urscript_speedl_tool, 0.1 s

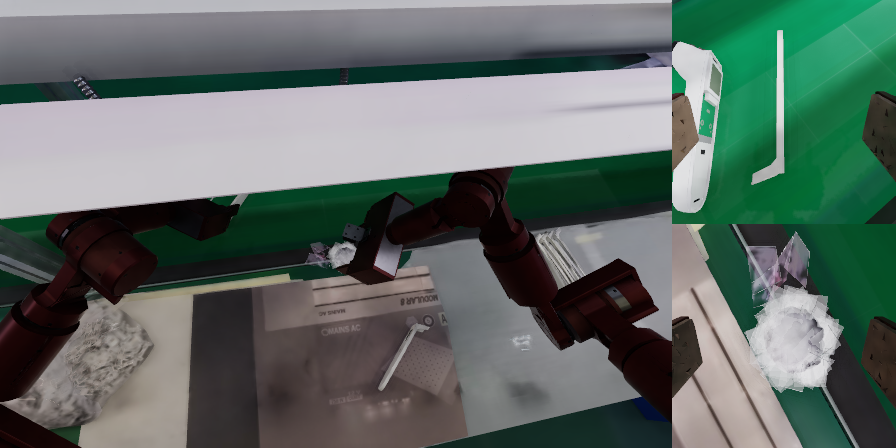R 76 579 228, -38 91 13, 33 0 94, 74. L -194 577 325, 28 77 58, 91 0 -42, 74. Base. Head -10 64. Camera 655, 7 89 44, 100 -8 0

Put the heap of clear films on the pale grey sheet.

speedl(in_tool([-0.024, 0.016, 0.041, 0.00, -0.38, -0.02]), a=5) # right
rq_move(1) # right
speedl(in_tool([0.000, 0.000, 0.000, 0.00, 0.00, 0.00]), a=5) # left
rq_move(0) # left
set_base([0.000, 0.000, 0.00])
set_head([0.00, 0.00])
